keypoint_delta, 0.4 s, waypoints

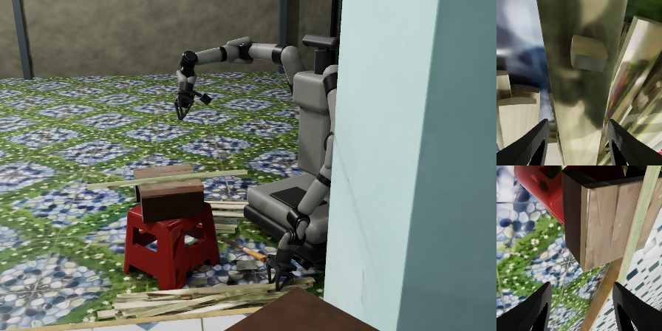R -265 495 1934, -10 84 -53, 33 -47 -82, 47. L 92 972 1462, -28 93 -22, 44 -8 -90, 46. Camera 1032, 0 34 94, 100 0 0

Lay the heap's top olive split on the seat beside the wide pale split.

R500500500498503504502499497 L500500499480504543520496461
